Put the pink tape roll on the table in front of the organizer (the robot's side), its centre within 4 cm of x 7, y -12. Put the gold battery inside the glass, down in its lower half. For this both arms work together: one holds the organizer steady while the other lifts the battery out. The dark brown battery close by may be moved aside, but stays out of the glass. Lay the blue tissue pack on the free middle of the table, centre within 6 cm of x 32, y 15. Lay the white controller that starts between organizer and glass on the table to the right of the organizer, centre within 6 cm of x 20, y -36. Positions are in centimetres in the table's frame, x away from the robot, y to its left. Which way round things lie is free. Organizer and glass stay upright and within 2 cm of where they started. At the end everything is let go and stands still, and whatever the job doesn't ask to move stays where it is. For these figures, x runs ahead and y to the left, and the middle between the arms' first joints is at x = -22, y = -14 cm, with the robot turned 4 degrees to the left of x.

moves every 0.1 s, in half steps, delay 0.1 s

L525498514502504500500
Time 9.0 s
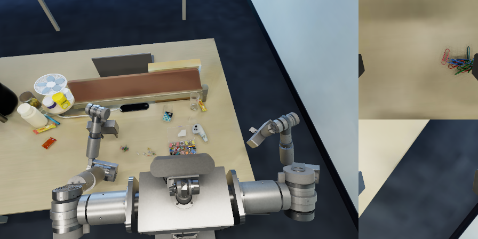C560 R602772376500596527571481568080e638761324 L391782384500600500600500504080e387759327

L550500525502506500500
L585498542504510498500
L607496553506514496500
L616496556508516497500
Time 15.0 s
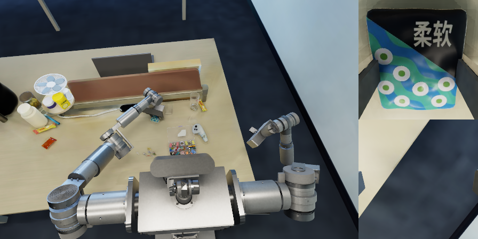C560 R602772377500596527571481568080e638761324 L456803430503600507596500470048e412725357

L491448483500500500495
L460448467500516500495
L431460451500532500495
L407484446500538500508
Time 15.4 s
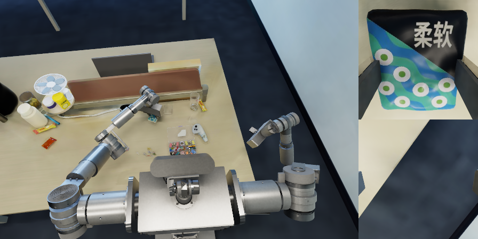C560 R602772377500596527571481568080e638761324 L451793425503600507593500462047e403727356

L400500443500540500500
L407524448500532502500
L421542457500526502500e429542453
L456548475500514500500e468538464
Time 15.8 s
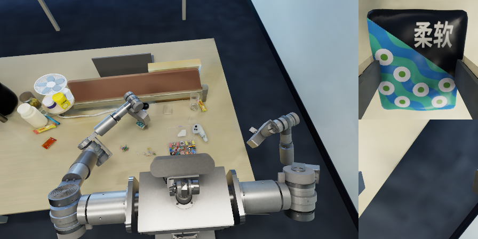C560 R602772377500596527571481568080e638761324 L434794414504600506579500439047e383734349

L487548489
L498534496
L500522498
L500510498
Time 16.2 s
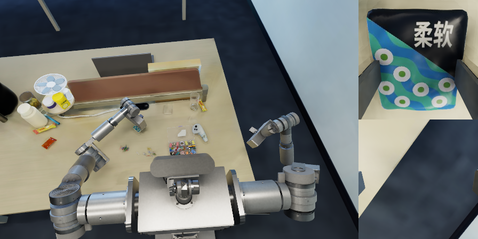C560 R602772377500596527571481568080e638761324 L429802412505600506577500436047e379739345

hold
hold
hold
R469504508496506502500 L500500500500500500534
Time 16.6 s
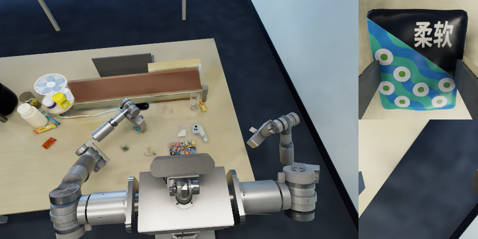C560 R602772377500596527571481568080e637761325 L429803412505600506577500436047e379739344

R437510518494510502500 L500500500500500500534
R398512529490512503500 L500500500500500500516
R380516532488518503500e409490570
R369514535488518503500e405484566 L500480500
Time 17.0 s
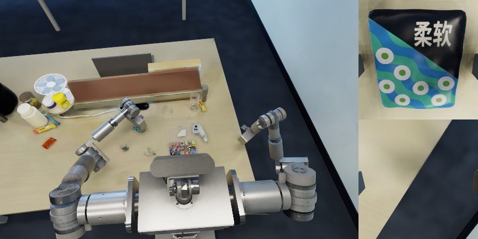C560 R589775381501598521578486561080e625761332 L429803412505600506577500436080e379739344

R373514537488516503500 L500458500
R369514535488516505500 L502444498
R370514531486516503500 L506438496
R370514531486518503500 L506450494e507492509
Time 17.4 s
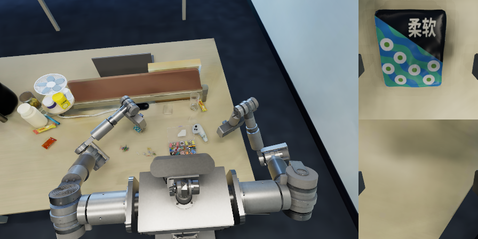C560 R564778388502599511586493550080e605758343 L430795410505600505577500436080e379737346

R370514531488518505500 L506462494e510496505
R380522528488516505500e410468522 L506478494
R390530525486516503500e419466517 L506484494
R433538515492508499500 L504492498
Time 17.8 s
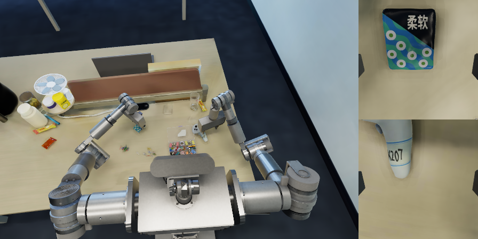C560 R539783395500600502593499537080e585753347 L430789409504600505577500436080e379736346

R466542504
R492534499
R498524498
R500512498
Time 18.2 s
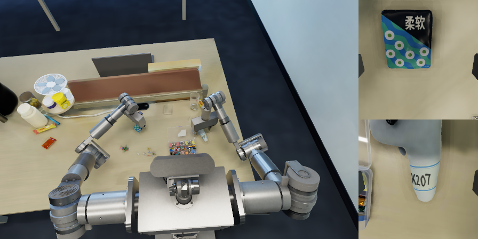C560 R532790396500600500593500536080e580752347 L431788409504600505577500436080e379736347

R500504498
hold
hold
R508506497500498500477
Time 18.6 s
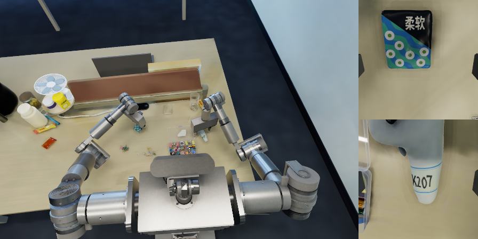C560 R532791396500600500593500536080e580753346 L431788409504600505577500436080e380736347

R517510493500494502477
R519516493500492500492
R516518495500494500500
R508530497
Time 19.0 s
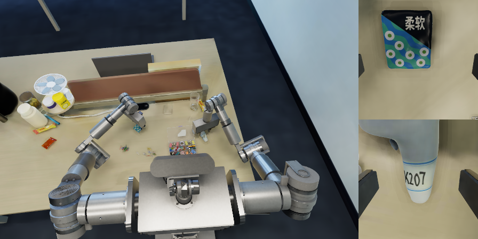C560 R535793395500600500592501539059e582755345 L431788409504600505577500436080e380736347

R504540498
R502540496
R502536496
R502526498
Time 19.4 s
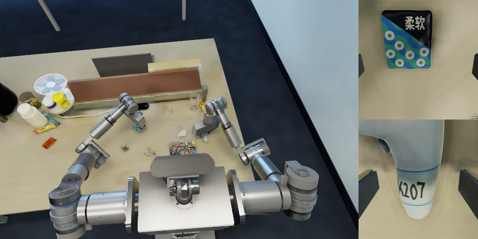C560 R535800395499600500592501540059e584757342 L431788409504600505577500436080e380736347

R502518498
R500508500
hold
hold
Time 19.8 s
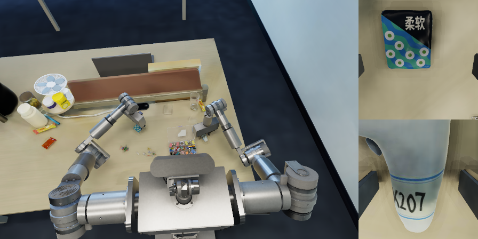C560 R535803395499600500592501540059e585759341 L431788409504600506577500436080e380736347

hold
R500500500500500500466
R500502500500500500466
R500502500500500500485
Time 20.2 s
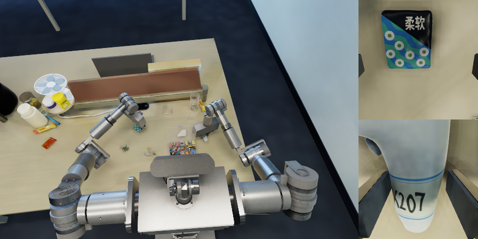C560 R535803395499600500592501540037e585759341 L431788409504600506577500436080e380736347

R500500500500500500492
R500500500500500500492
R500500500500500500492
R512484501
R522466501
R537448492500506500490
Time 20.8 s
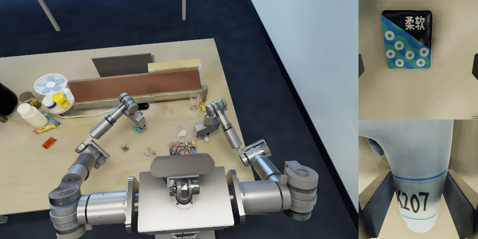C560 R537802394500600499592501540034e586759341 L431788409504600505577500436080e380736347

R545434483500510500490
R561460462502522500490
R570490445502532500490
R577508431500534500490
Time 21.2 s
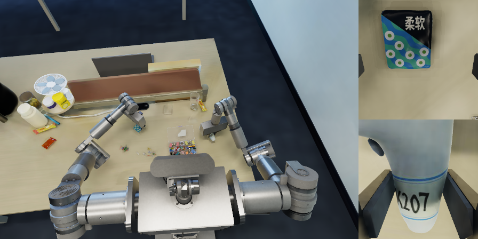C560 R547792389499600500596501529034e591760340 L431788409504600505577500436080e380736347

R579510431500534500490
R562532446500524500490
R545554461500516500490
R524552478498508500490
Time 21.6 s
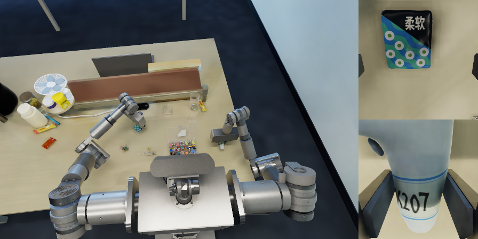C560 R560796377499600500600501510034e600768329 L431788409504600505577500436080e380736347

R509542491e522510477
R502526498e517504491
R504518498
R500508500
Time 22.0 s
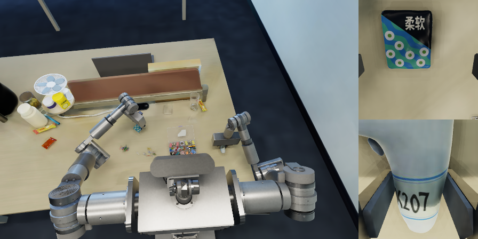C560 R563803375499600500600501507034e604770324 L431788409504600505577500436080e380736347

R500504498
hold
hold
R500500500500502500529 L527498488502506496466
R500500500500502500529 L554496478507510490466
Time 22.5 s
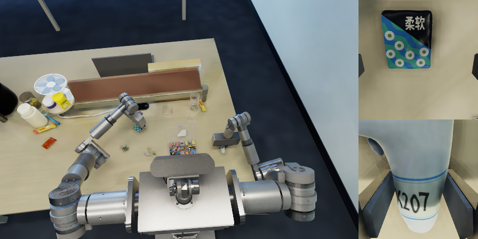C560 R563804375499600500600501507041e604771323 L432787409505600506576500435071e380736346

R500500500500500500514 L587492466511516485484
L607492455513522481500
R500476500 L618492450513524479500
R500452500 L620494448513522479500
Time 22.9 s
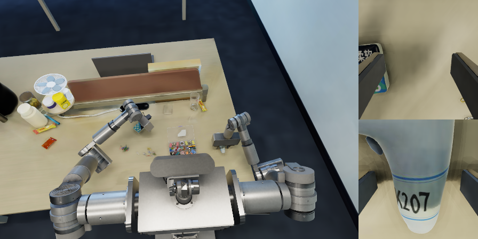C560 R563804375500600499600500507062e603770324 L450785402518598513567498426048e383742343

R494436506 L622492448515522479500e552556465
R488430505 L620492446515522479500e561558460
R482440505 L624492444514522477500
R480454505e491478538 L622492446513524479500
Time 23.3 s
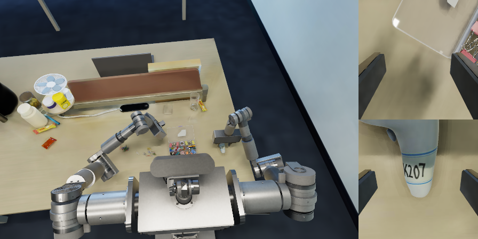C560 R562792374500600499600500507062e601767330 L475783393535592520555498416047e392752336

R486470503e500482530 L616498448513522481500e559546456
R494480506 L608502451513522481500e562550446
R498490504 L579526461505514484500
R498496502 L544550477501506492500
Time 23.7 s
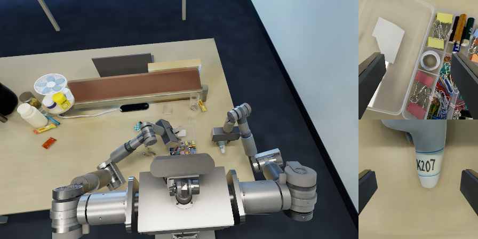C560 R559786375500600499600500506062e600764335 L497783384551583523540500408047e402760328

L515556489
Re515494509 L503550492e517528457
Re519494511 L498536496e523524461
R506500502 L504524494
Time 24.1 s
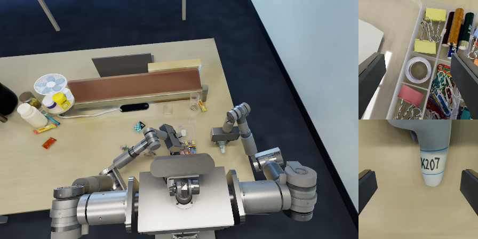C560 R558786375499600499600501507062e600764336 L501792382552582522538500408047e404765322

L502510498
L500504498
hold
hold
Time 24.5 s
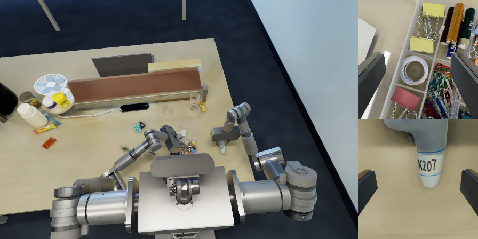C560 R559786375499600500600501507062e601763336 L501794381553582522538500408047e406767319

hold
hold
hold
L500506502500500500460
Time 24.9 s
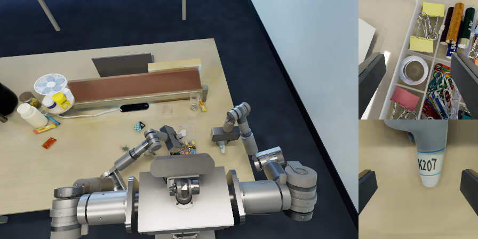C560 R559786375499600500600501507062e602763336 L501794381553582522538500408047e406767319

L502514504500500500460
L502518506500500500472
L502516504500500500491e513508487
L502516502e515508485
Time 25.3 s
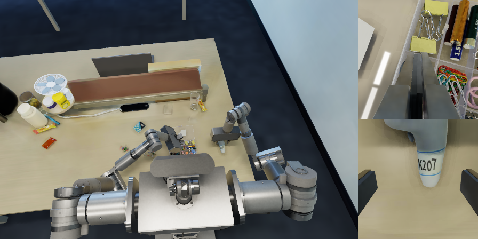C560 R559786375499600500600501507062e602763336 L502797382553582522538500408000e406767318

L504518498
L500518500
L500516500
L500508500
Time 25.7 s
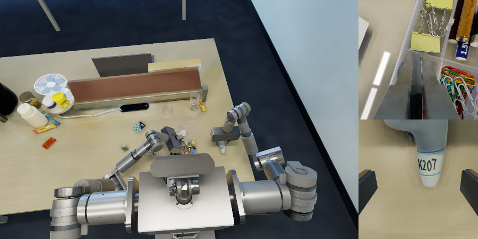C560 R559786375499600500600501507062e602763336 L502800382553582522538500408000e407768316

hold
hold
hold
L500502500500500500514
L500502500500500500510
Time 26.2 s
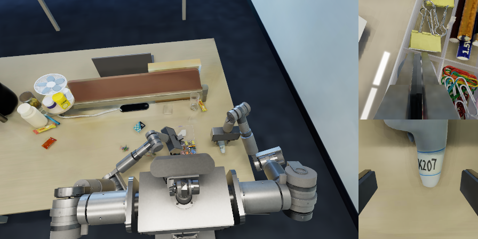C560 R559786375499600500600501507062e602763336 L502800383553582522538500408002e407769316

L500502500500500502506
L500500500500500502506
L500500500500500500506
L500500500500500500506
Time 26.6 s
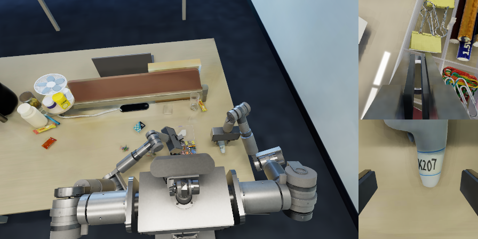C560 R559786375499600500600501507062e602763336 L502800383553582522538500408004e408769316

L502486500500500500506
L504470500500500500506
L504468500500500500506
L504470502502500500506
L502480502502500500506
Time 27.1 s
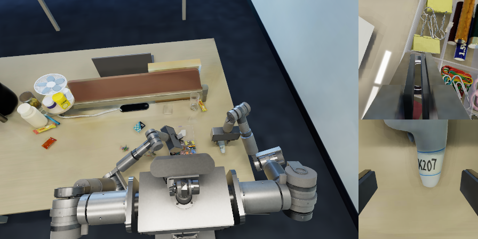C560 R559786375499600500600501507062e602763336 L502797383552583522539500408004e408768317

L502484500500500498506
L500492500500500500506
L500496500500500500506
L500498500500500500506
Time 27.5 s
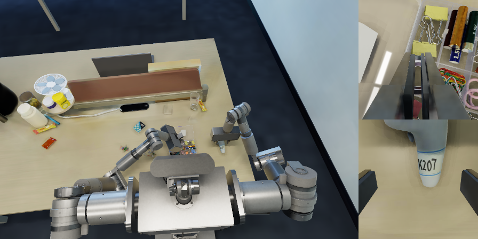C560 R559786375499600500600501507062e602763336 L502795382552582522539500408004e409767318

L500498500500500500506
L501488478500500500506
L501478458500500500506
L501486430500500498506
L498500412500500498506
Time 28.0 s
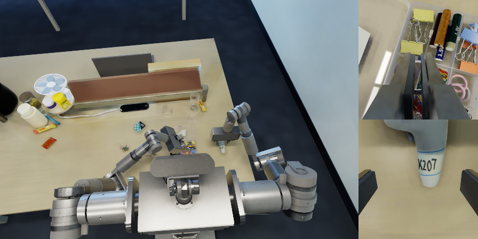C560 R559786375499600500600501507062e602763336 L502791377553582523539500408004e409769316

L495512401498502500506e510538416
L497512402498502500506e518536409
L502524412498500498506
L501540424498500500506
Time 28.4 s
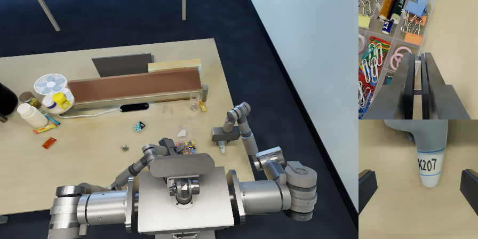C560 R559786375499600500600501507062e602763336 L501792359553582523539501408004e410775301

L497546456498500502506e507518426
L499542484498500500506e516512439
L502530494498498498505
L498520496498500500506
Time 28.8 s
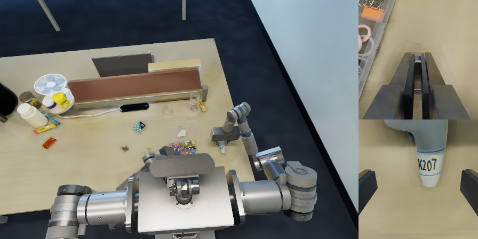C560 R559786375499600500600501507062e602763336 L501800351553582522539500408004e410779289

L498510498498500500506e511502485
L500502500500500500506e513502485
L502500498500500500506
L500500498500500500506
